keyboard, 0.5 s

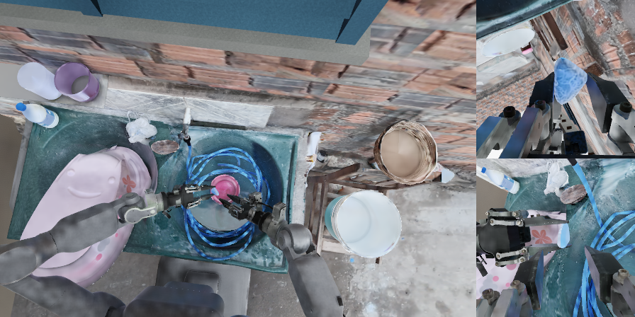R -43 1105 15, -75 50 43, 65 66 38, 41. L -91 1137 44, 91 35 21, -3 -46 88, 29. Camera 1349, 0 99 15, 100 0 0

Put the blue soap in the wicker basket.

R> a20 f15 w12 x1 L> s1 x28
